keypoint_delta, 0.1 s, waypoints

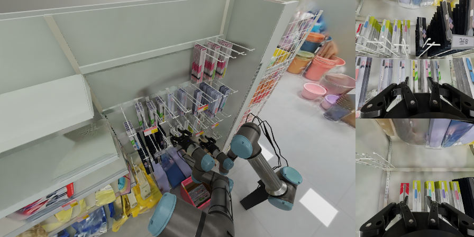R 213 1015 689, -49 17 85, -87 0 -50, 59. L -19 747 556, -58 18 80, -81 0 -59, 59. Camera 1690, 0 74 67, 100 0 0

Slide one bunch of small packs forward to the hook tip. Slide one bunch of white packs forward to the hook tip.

R489500518503502502495502498 L486500522496500498504500503
